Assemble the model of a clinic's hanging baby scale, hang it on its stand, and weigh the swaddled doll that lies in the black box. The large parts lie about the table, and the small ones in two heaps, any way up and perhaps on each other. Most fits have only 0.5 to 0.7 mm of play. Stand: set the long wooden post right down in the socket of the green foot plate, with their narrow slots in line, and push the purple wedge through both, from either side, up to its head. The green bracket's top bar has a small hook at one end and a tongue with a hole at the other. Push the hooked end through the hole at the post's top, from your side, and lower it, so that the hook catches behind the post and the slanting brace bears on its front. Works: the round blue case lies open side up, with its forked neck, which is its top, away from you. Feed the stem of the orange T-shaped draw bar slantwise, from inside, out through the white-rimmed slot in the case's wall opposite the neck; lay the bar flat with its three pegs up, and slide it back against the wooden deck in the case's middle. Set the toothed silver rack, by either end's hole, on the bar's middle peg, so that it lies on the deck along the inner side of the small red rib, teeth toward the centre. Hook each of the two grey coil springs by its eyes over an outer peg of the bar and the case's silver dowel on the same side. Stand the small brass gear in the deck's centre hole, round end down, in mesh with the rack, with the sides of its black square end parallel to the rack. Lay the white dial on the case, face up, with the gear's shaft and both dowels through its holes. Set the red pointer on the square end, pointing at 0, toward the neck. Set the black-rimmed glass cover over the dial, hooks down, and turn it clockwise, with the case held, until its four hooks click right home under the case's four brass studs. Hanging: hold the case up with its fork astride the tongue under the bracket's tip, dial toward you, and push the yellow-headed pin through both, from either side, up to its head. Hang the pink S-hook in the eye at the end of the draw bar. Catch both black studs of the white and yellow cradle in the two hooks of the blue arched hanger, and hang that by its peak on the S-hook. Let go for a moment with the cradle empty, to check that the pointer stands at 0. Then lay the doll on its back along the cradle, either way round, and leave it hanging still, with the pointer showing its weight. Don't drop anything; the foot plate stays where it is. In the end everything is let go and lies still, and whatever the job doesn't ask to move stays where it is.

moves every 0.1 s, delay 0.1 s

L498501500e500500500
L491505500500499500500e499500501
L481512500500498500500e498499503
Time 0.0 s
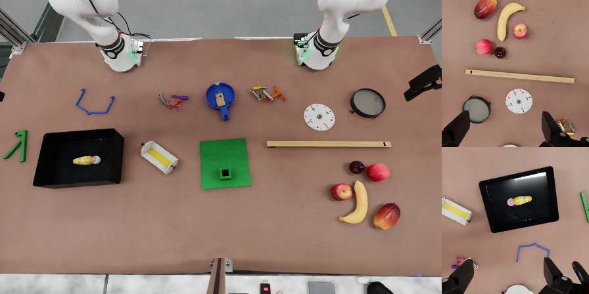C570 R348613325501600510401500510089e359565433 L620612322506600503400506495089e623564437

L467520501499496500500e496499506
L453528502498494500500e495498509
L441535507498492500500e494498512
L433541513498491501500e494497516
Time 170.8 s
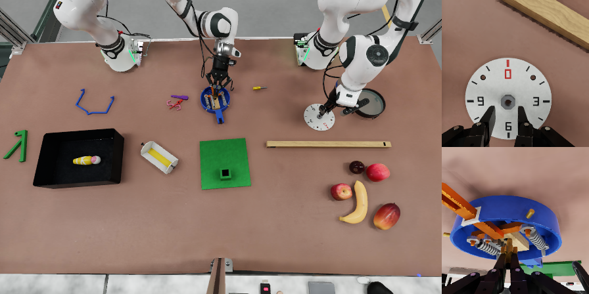C570 R489721397482566427598503478010e419590434 L617721373500600500411500454031e622563444

R498494500
R498496500
R497498501
R497500501
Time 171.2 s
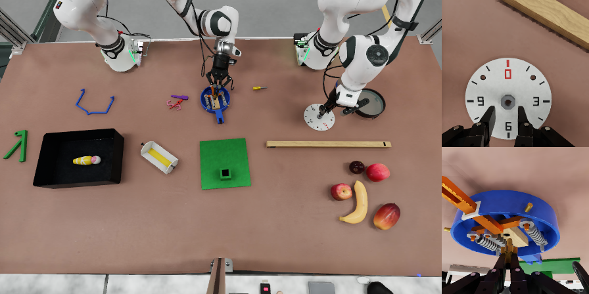C570 R489720397482566427598503479010e418590435 L617721373500600500411500454031e622563444

R497501501
R497501500
R498501500
hold
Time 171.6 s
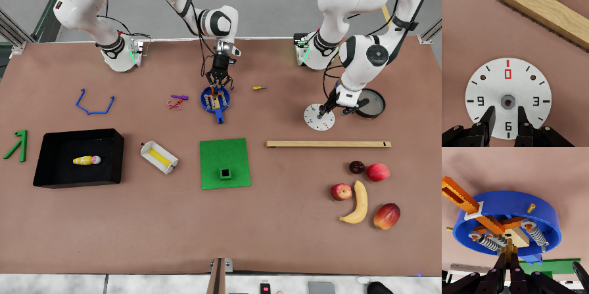C570 R488720397482566427598504479010e418590435 L617721373500600500411500454031e622563444

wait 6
R500501499500498499490
R499501499500497499490
R499501498501495498490
R500501498501493497490
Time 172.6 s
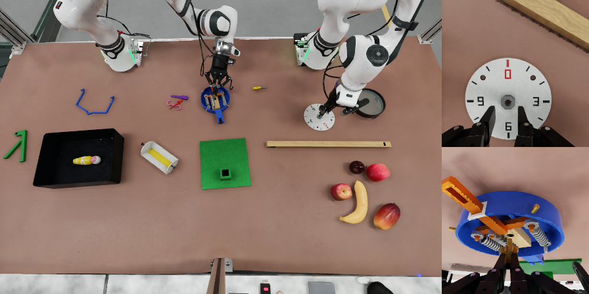C570 R487720398482566427598504479010e417589435 L617721373500600500411500454031e622563444

R502502496500493496490
R503502495499493497490
R504503496499495497490
R505504497499496497490
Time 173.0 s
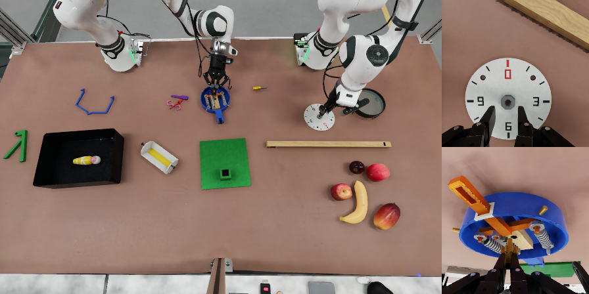C570 R486721398485567428599504483010e416587435 L617721373500600500411500454031e622563444

R507505497498497497490
R507505496498497497490
R507505496498497497490
R507505496498497497490
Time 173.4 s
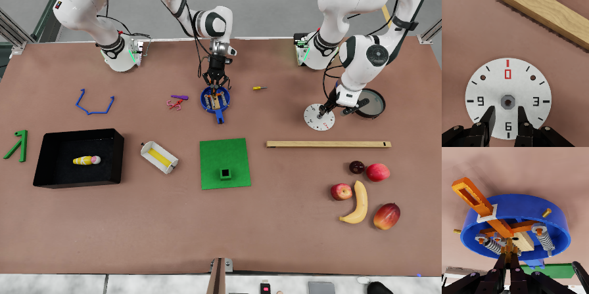C570 R486721398486568428599504484010e415587435 L617721373500600500411500454031e622563444

R507505496498498497490
R508505496498498497490
R508505496498498497490
R508505496498498497490
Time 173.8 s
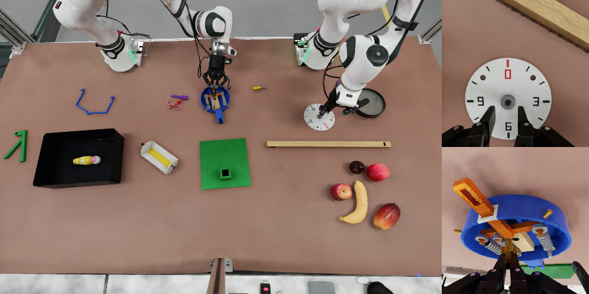C570 R486721398486567427599504485010e415587435 L617721373500600500411500454031e622563444

R506505497499499497490
R504506498
R502505498
R502503499
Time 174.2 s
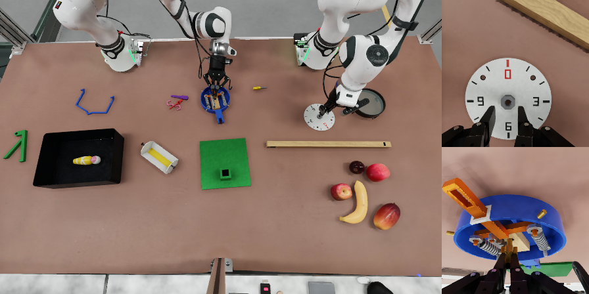C570 R487722397489567426599501487010e416588434 L617721373500600500411500454031e622563444

R501503500
R501503500
R501503500
R501503500
R501503500
R501503500
R501503500
R501502500
R501501500
R501500500
R500498500
R500496500
R500495500
R500493500
R500492500
R500492500
R500492500
R500492500
R500492500
R500492500
R499492500
R499492501
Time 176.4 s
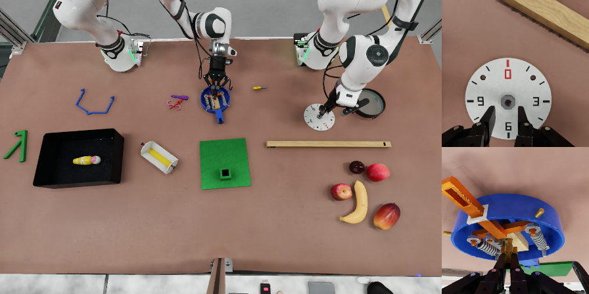C570 R488722397490567426599500486010e416588434 L617721373500600500411500454031e622563444

R498493501
R497495502
R496498503
R495500503
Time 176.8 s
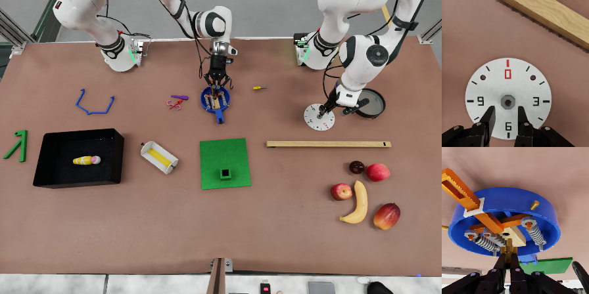C570 R488720396490567426599500487010e415587435 L617721373500600500411500454031e622563444

R495501503
R495500502
R496500501
R497499500
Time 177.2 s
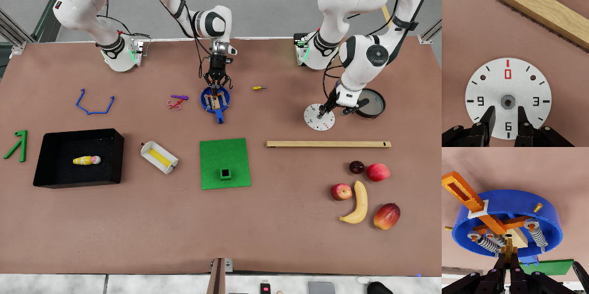C570 R488720397489567427599501487010e415587435 L617721373500600500411500454031e622563444

R499499500
R499499499
R500499499
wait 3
R500500500499501500490
R501500500
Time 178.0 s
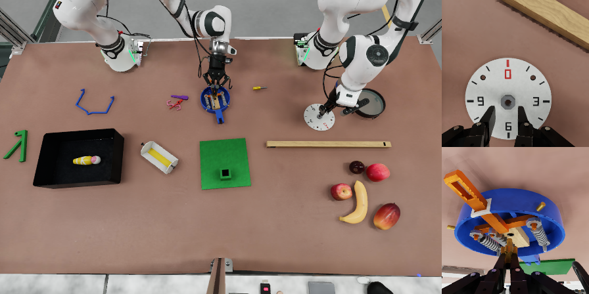C570 R487720397489567426599501486010e415586435 L617721373500600500411500454031e622563444

R501501501498504500490
R502502501497505499490
R504502501498505499490
R507504502498504498490
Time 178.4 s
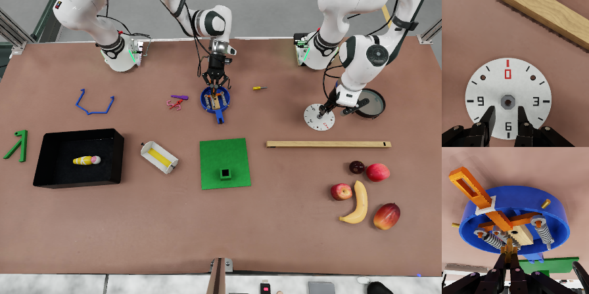C570 R486719397487566426599502484010e415586435 L617721373500600500411500454031e622563444

R508506502498503498490
R508508502499503498490
R507510502499502498490
R507512501
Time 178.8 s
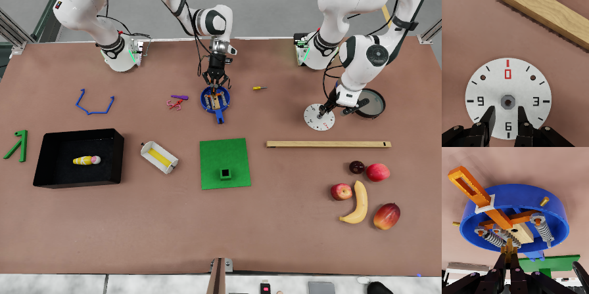C570 R486719397486565425598502483010e415587435 L617721373500600500411500454031e622563444

R506512500
R506511499
R506510499
R506509498
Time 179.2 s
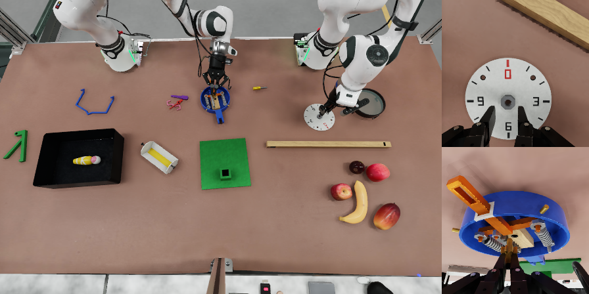C570 R486720397485566426598502482010e416588435 L617721373500600500411500454031e622563444

R506507498
R506506498
R507505497
R507505497
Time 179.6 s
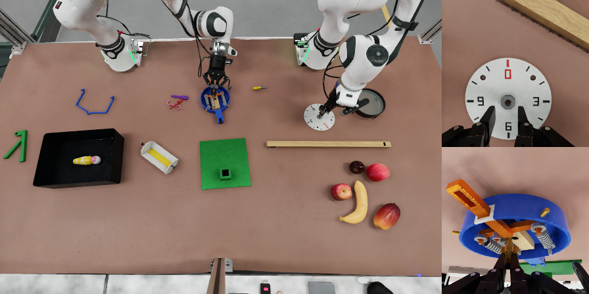C570 R486721398485566426598502482010e417588435 L617721373500600500411500454031e622563444

R506505497
R505504498
R504502498
R503503498
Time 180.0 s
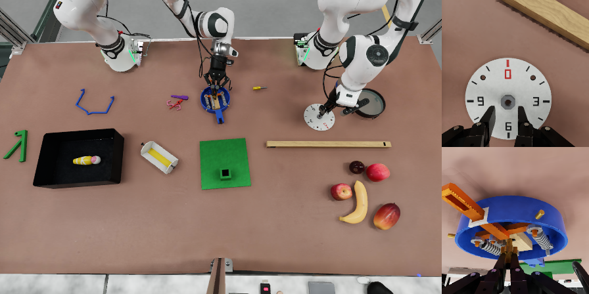C570 R487722397484565426598501480010e418589435 L617721373500600500411500454031e622563444

R502503499
R501503499
R501503499
R501503500
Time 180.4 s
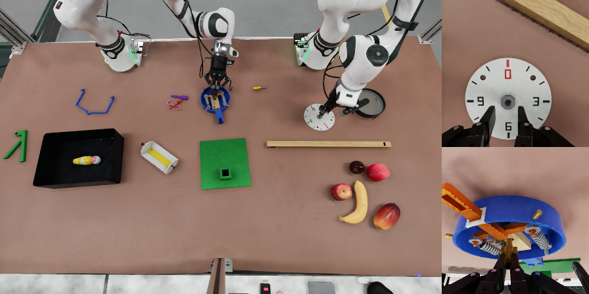C570 R487722397485564425598501481010e418590435 L617721373500600500411500454031e622563444

R500503500
R500503500
R500501501
R500498501
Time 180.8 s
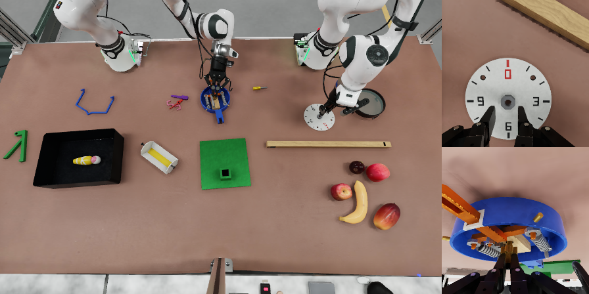C570 R487723397485565425598501481010e418590435 L617721373500600500411500454031e622563444

R501495501
R501495500
R500495500
R500495500
R500495500
R500495500
R499495500
R498496500
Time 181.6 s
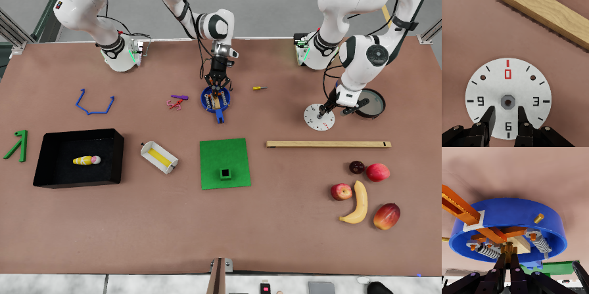C570 R488723397486565425598500481010e419590435 L617721373500600500411500454031e622563444

R498498500
R497499500
R496500500
R496501500
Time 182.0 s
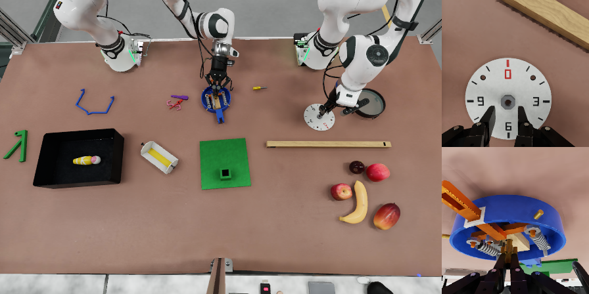C570 R488722397486565425598500482010e418590435 L617721373500600500411500454031e622563444

R496501500
R496501501
R496500501
R497500501
R497500500
R497500500
R499500501
R500500501500501500490
R502500502
R503500502500502500490
R503500502
R503501502
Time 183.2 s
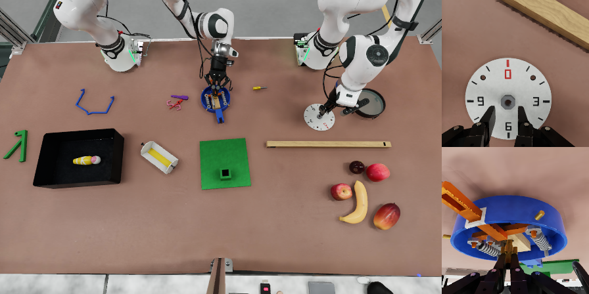C570 R488723397486565425598500482010e418590435 L617721373500600500411500454031e622563444

R503505502
R503508502
R503509502
R503511502
R503511502
R503511502
R503510501
R504510501
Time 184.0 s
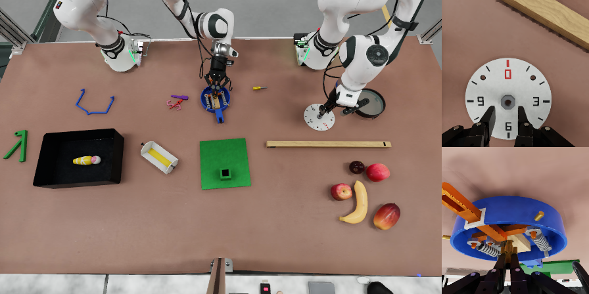C570 R487723397486565425598500482010e418590435 L617721373500600500411500454031e622563444

R504509501
R504506501
R504503500
R504501501
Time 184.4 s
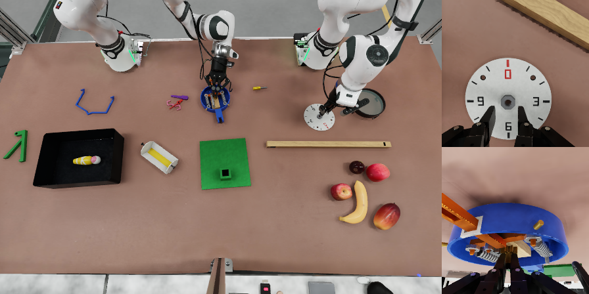C570 R487725397485565425598501480010e420592434 L617721373500600500411500454031e622563444

R502501501
hold
hold
hold
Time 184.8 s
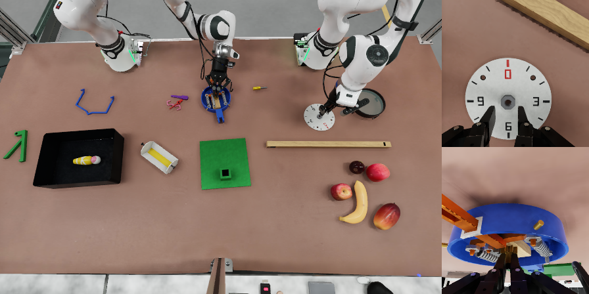C570 R488725397484564425598500480010e420592434 L617721373500600500411500454031e622563444

hold
hold
hold
R500501501501500500516 L500500500500500500507
